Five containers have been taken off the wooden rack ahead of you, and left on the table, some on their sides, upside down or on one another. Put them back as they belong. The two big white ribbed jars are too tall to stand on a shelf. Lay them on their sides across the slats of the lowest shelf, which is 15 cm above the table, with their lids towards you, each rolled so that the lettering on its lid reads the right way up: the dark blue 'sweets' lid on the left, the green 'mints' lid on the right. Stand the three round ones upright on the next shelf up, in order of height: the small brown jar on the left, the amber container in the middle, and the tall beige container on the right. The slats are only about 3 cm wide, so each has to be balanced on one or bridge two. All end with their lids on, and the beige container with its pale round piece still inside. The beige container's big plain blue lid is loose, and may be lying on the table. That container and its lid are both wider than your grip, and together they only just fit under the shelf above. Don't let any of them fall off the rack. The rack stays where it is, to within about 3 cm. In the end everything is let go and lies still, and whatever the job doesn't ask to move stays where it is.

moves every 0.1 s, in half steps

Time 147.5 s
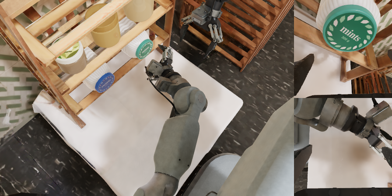C566 R533678367471584453426511566100e642613379 L502715393465542584549432554100e501682243

hold
hold
hold
hold
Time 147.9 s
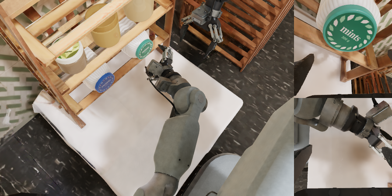C566 R533678367471584453426511566100e642613379 L502715393465542584549432554100e501682243

hold
hold
hold
hold
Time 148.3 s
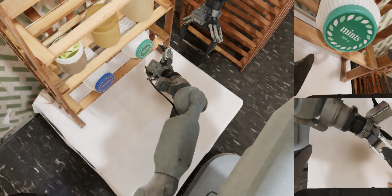C566 R533678367471584453426511566100e642613379 L502715393465542584549432554100e501682243

done
